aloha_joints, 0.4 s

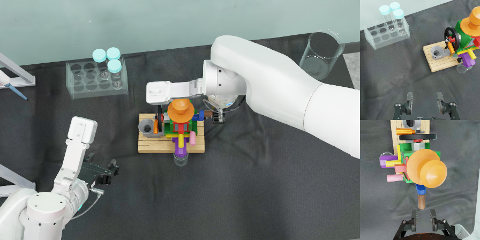R joints 114 8 -129 -73 63 47 40, 541 -59 192, 27 -2 -96, 96 -10 27, 24. L joints -11 59 19 -125 -88 54 33, 447 203 173, 66 -26 -71, -38 -93 -1, 43. Camera 86 69 1083, 44 -5 -90, -11 -99 0
[-0.191, 1.026, 0.328, -2.181, -1.528, 0.945, 0.575, 0.61, 1.982, 0.148, -2.249, -1.267, 1.099, 0.822, 0.700, 0.34]

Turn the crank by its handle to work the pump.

[-0.222, 1.069, 0.377, -2.179, -1.558, 0.897, 0.577, 0.60, 1.958, 0.148, -2.229, -1.251, 1.059, 0.829, 0.722, 0.35]
